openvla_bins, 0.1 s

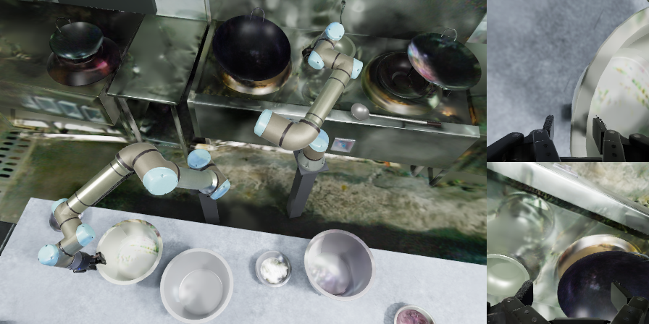R 362 -549 1756, -9 2 100, -98 19 -10, 88. L -647 463 1536, 23 39 89, 87 -50 -1, 47. Camera 1676, 0 -51 -86

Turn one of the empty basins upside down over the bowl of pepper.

128 128 128 128 128 128 255 128 128 128 128 128 128 18
